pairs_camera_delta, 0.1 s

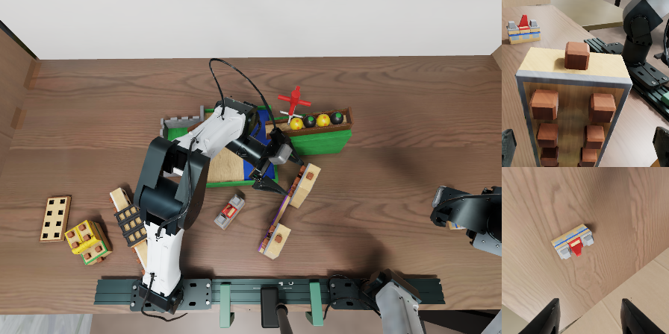R 419 81 507, 32 -6 95, 25 -96 -15, 37. L 99 24 679, 83 55 7, -48 78 -40, 89. Camera 806, -2 -34 -94

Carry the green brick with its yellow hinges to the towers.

R: position x=+32 y=-3 z=-1 rotation rx=+0.5 ry=+2.5 rz=+5.6 grip=-1 | L: position x=-34 y=-30 z=+12 rotation rx=+4.6 ry=-1.3 rz=-2.0
